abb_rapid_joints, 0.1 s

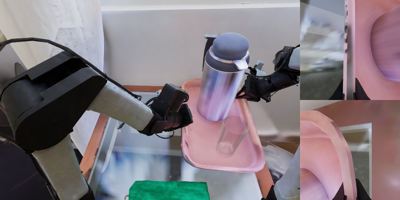R joints -16 117 81 -41 -35 -5, 433 -254 62, 34 49 -80, -2 -85 -53, 8. L joints -42 98 41 17 -3 -52, 321 -47 53, 60 -46 -66, -1 -82 57, 8. Camera -100 8 558, 70 11 -70, 11 -99 -6
T_ROB_R: MoveAbsJ [-15.9,116.6,81.4,-41.2,-34.7,-5.0], vmax, fine, tool0;
T_ROB_R: g_MoveTo 7.8;
T_ROB_L: MoveAbsJ [-41.9,98.5,40.9,16.6,-3.4,-51.6], vmax, fine, tool0;
T_ROB_L: g_MoveTo 7.8;

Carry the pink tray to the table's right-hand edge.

T_ROB_R: MoveAbsJ [-16.8,121.4,82.3,-41.0,-36.5,-7.6], vmax, fine, tool0;
T_ROB_R: g_MoveTo 0.0;
T_ROB_L: MoveAbsJ [-44.4,102.2,40.3,19.5,-7.7,-54.0], vmax, fine, tool0;
T_ROB_L: g_MoveTo 0.0;
